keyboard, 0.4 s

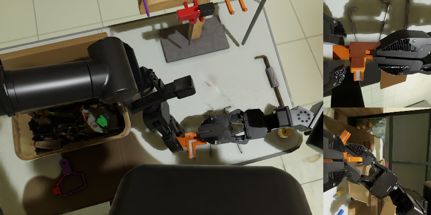R 120 687 93, -98 17 -13, -13 -5 99, 5. L 50 730 69, 47 73 -49, 0 -56 -83, 26. Camera 780, 0 97 23, 100 0 0

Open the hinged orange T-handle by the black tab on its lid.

R> a1 f2 w10 k15 e3 l2 x5 L> x26
